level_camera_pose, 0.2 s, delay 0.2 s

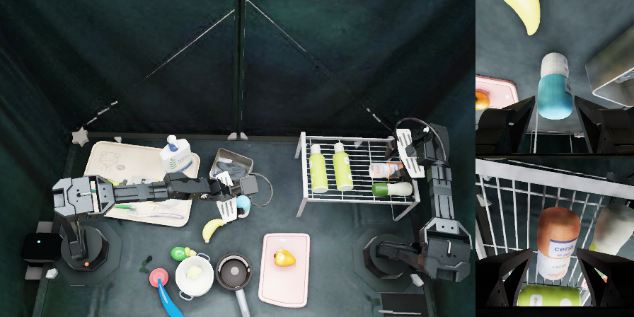R 471 1111 515, -20 98 -1, 11 1 -99, 54. L 28 1217 437, 53 84 11, -19 -1 98, 54. Camera 1304, 1 90 44, 100 -1 0
R618778379480598499511501401054 L507804359553584511481499598054

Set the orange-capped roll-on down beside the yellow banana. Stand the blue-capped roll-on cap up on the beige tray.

R619782379480598499509500400055 L508806360552585510481500598055
